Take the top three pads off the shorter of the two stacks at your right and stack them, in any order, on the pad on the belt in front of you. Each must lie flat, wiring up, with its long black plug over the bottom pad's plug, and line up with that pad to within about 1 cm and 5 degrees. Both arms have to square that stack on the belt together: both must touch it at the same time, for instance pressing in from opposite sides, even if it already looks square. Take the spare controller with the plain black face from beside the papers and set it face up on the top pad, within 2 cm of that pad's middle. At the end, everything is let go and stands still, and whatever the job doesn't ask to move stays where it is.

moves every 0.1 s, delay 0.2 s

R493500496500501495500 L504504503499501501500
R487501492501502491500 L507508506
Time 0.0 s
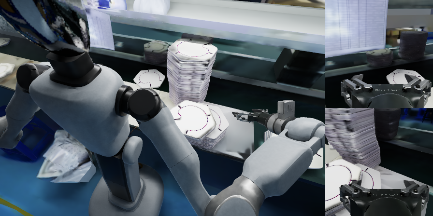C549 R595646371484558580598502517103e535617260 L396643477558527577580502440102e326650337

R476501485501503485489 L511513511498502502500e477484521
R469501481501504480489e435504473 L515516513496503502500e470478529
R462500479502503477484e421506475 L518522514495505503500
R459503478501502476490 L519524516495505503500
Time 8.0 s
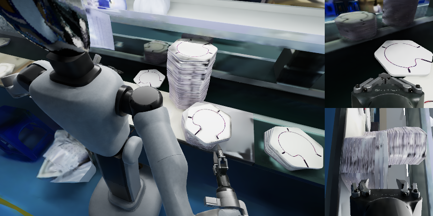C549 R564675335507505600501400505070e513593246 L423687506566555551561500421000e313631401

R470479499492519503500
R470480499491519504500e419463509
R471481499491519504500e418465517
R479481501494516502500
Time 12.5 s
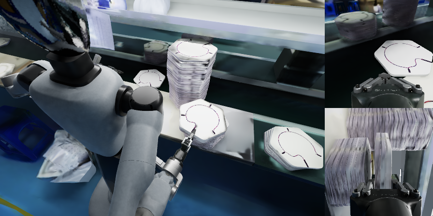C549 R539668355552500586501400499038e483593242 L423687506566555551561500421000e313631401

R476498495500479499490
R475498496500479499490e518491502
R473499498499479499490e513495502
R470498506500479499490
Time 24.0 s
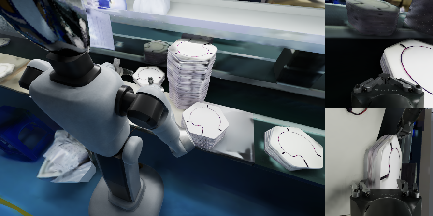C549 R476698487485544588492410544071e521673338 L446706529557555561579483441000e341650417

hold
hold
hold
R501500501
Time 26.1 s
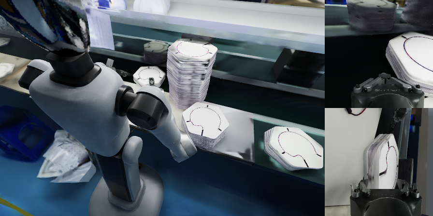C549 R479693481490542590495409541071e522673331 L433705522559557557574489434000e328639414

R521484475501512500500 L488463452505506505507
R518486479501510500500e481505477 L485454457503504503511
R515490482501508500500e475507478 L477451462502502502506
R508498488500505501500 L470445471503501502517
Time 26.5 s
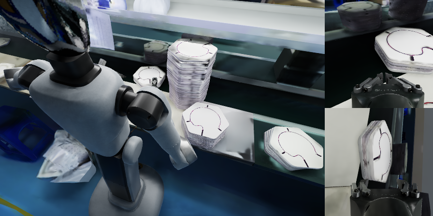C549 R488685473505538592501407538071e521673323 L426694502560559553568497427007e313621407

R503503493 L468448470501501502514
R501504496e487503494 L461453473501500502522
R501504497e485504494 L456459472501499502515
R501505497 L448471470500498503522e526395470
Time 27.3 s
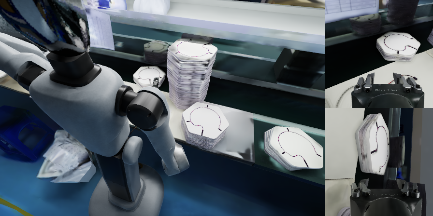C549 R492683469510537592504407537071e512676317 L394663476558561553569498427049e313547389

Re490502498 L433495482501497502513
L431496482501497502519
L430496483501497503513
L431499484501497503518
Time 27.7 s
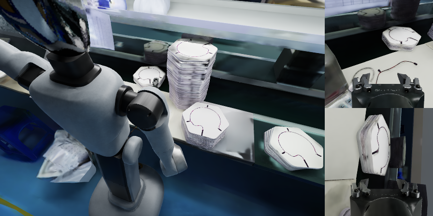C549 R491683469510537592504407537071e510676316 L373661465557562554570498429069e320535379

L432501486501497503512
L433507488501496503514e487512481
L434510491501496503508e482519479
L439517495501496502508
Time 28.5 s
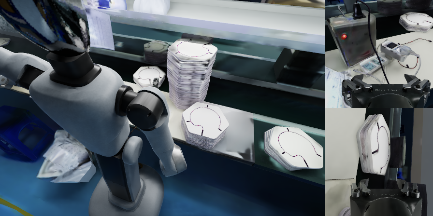C549 R491683469510537592504407537071e510676316 L326670451550565557576498435100e314540371

L450528506501495503500
L458524505501496502500
L464518505501497502500
L478507504501498502500e494513495
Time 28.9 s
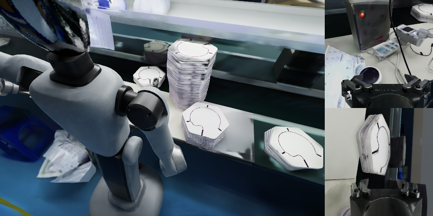C549 R491683469510537592504407537071e510677316 L307684451546566559580498440101e306554371

L488499504e497505490
L494495504
L494496503
L494497503
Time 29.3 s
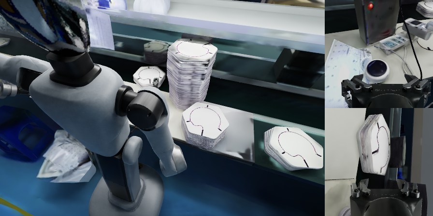C549 R491683469510537592504407537071e510677316 L302688451545566560581498442101e303560372

L494497503
L496497503
L498498502
L499499502
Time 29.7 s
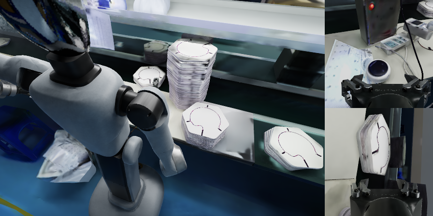C549 R491683469510537592504407537071e510677316 L301687452544567560581499442101e303560372

hold
hold
hold
hold
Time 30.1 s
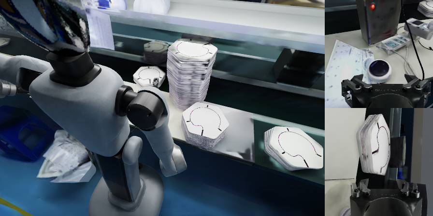C549 R491683469510537592504407537071e510677316 L300687452543567561582499442101e303560372

L501509506
L502519513
L506527518
L505530520e493527513
L507527519e494525511
L510523518
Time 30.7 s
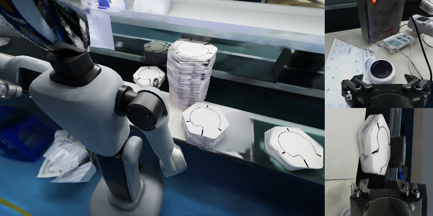C549 R491683469510537592504407537071e510677316 L302695458544566561581500442101e302566377

L510519514
L510517512
L506513508
L505511506
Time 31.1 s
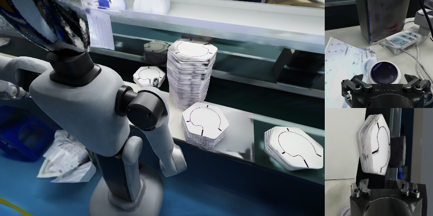C549 R491683469510537592504407537071e510677316 L306703465544566561582500442101e300574381

L502506502499500500471
L501503500499500500471
L499501499500500500478
L500501499500500500488
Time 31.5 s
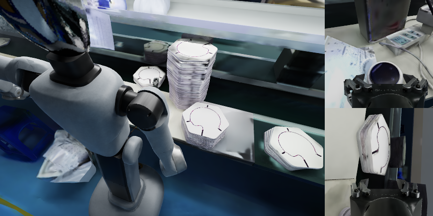C549 R491683469510537592504407537071e510677316 L307706468544566561581500442094e300576384

L500501499500500500488
L501501499500500500488
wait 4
L500488498
L499475497
L495457498
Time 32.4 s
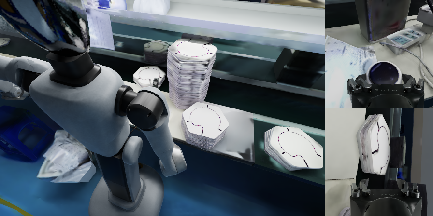C549 R491683469510537592504407537071e510677316 L307706467544566561581500442085e300575383

L496449497
L501444496
L507444493
L523447488501503499490
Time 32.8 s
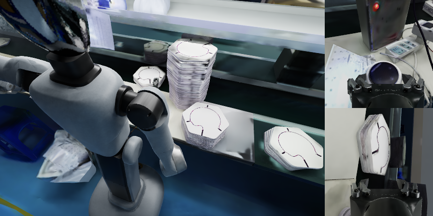C549 R491683469510537592504407537071e510677316 L305690466543567561582500442085e302566373

L536452485501505499490
L553463482501506498490e519466478
L562471480501506498490e520468482
L569480485501506498490
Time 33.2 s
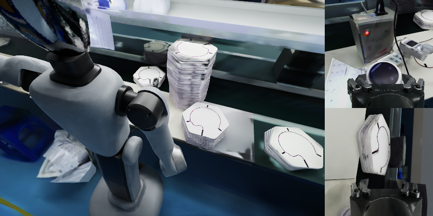C549 R491683469510537592504407537071e510677316 L314670461545566560579500439085e307553360

L571483492501506498490
L573488501501505498490
L571491508501505499490
L571495514501505499490
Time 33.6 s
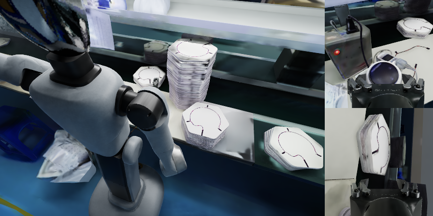C549 R491683469510537592504407537071e510677316 L337663457550564558575500434085e313544355

L570498519501504499490
L569499521500503498490e490513530
L568498522500503498490e488518535
L566499523501503499490
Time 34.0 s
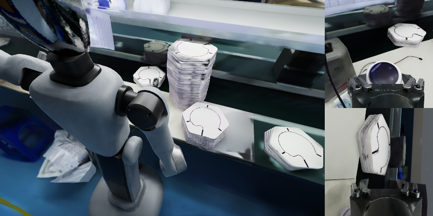C549 R491683469510537592504407537071e510677316 L367661465554563556572500431085e310547361

L567499523501503499490
L567501524
L566501525
L564502526
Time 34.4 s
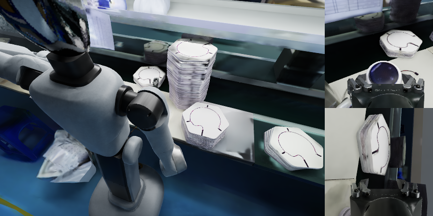C549 R491683469510537592504407537071e510677316 L393662475556563555570500429085e305560377

L562503528
L560506530500499500490
L560506531500498500490
L560506532500497500490
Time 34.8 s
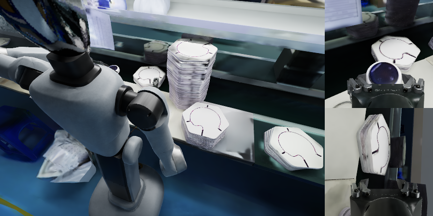C549 R491683469510537592504407537071e510677316 L416664483556563554569500428085e302584396

L559509533499496501490e552575548
L558510533499496501490e559559545
L558511534499495501490
L553516532499496501490
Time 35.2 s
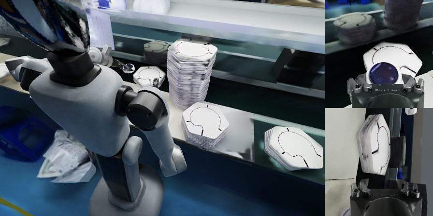C549 R491683469510537592504407537071e510677316 L444669496553565555572500431085e320620419

L550519530499497501490
L536526528499496502490e543506524
L529530523499497501490e534500519
L517533519
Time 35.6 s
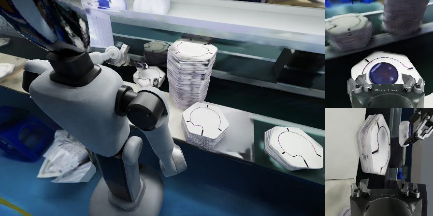C549 R491683469510537592504407537071e510677316 L466676508550566556575500434085e342631433

L513534515
L507527511
L504522508e508491508
L501515506e503486509
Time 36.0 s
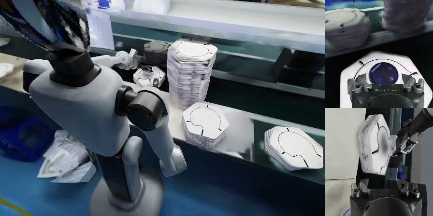C549 R491683469510537592504407537071e510677316 L474687514549566557576500435085e353632438

L499510504
L497506503
L498502502
L498501502
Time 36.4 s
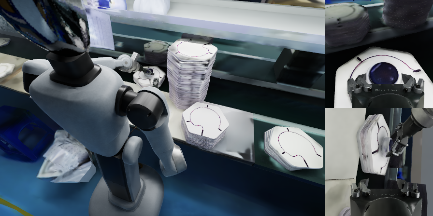C549 R491683469510537592504407537071e510677316 L476693515549566557576500435085e355630440

L498501502
L498501502
L498500502
hold
hold
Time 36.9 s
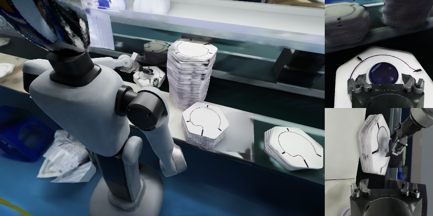C549 R491683469510537592504407537071e510677316 L476694515549566557576500435085e354630440

hold
hold
L500500500500500500518
L500500500500500500518
L500500500500500500514
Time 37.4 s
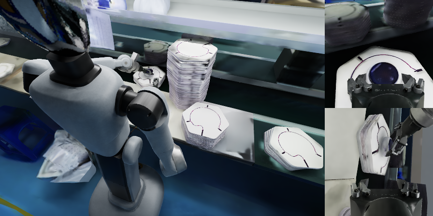C549 R491683469510537592504407537071e510677316 L475694515548566557576500435086e354630440

L500500500500500500505
hold
hold
hold
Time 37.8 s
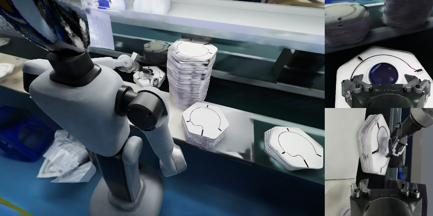C549 R491683469510537592504407537071e510677316 L475694515548566557576500435101e354630440

L496493495
L491486489
L487478483
L487474478e479479500
L486469477e478474501
L487466477
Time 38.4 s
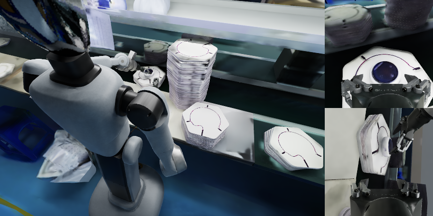C549 R491683469510537592504407537071e510677316 L471689513548566557577500436101e350629439

L487465476
L487463476
L489465482e483477497
L492471484e487477499
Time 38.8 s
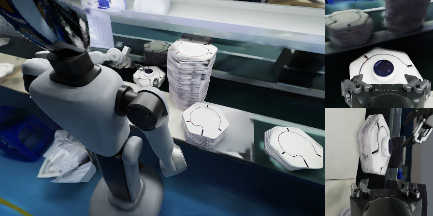C549 R491683469510537592504407537071e510677316 L464675503548567557577500436101e340619438

L495485490
L499496494
L500502497
L500501498
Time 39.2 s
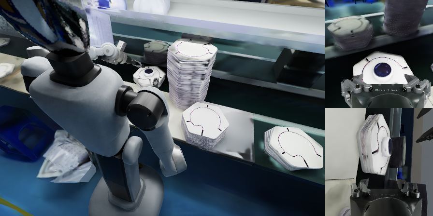C549 R491683469510537592504407537071e510677316 L461665499549566557576500436101e335613437

L500501498
hold
hold
hold
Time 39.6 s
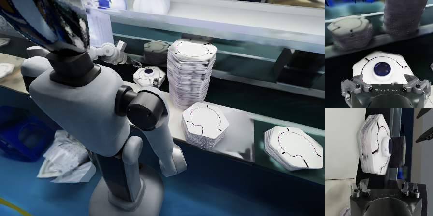C549 R491683469510537592504407537071e510677316 L461666499549566557576500435101e335613437

hold
hold
hold
hold
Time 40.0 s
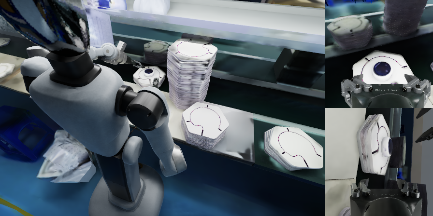C549 R491683469510537592504407537071e510677316 L461666498548566557576500435101e335613437

hold
hold
hold
hold
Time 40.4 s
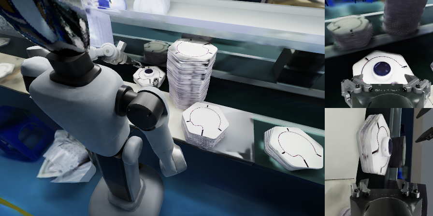C549 R491683469510537592504407537071e510677316 L461666498548566557576500435101e335613437

hold
hold
hold
hold
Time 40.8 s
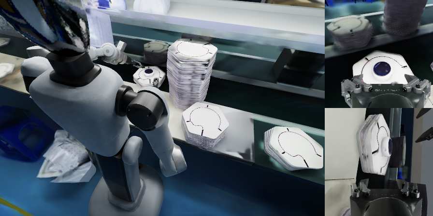C549 R491683469510537592504407537071e510677316 L461666498548566557576500435101e335613437

done
